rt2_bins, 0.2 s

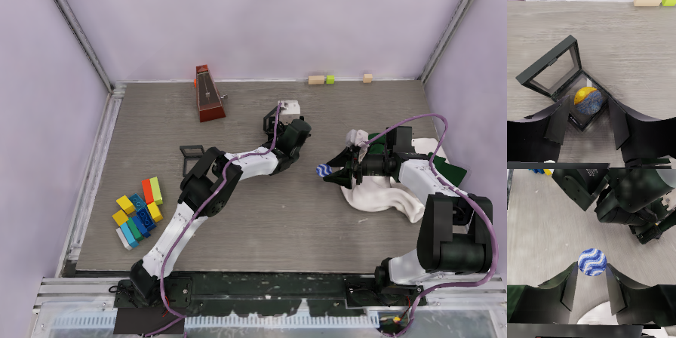R 299 -174 130, 23 94 -27, 97 -24 -1, 42. L 513 -63 28, 93 1 -36, 1 -100 -2, 57. Camera -168 9 951, 50 3 -87, 0 -100 -3

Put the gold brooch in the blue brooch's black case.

0 128 128 128 128 128 128 143 128 128 129 128 128 128 83
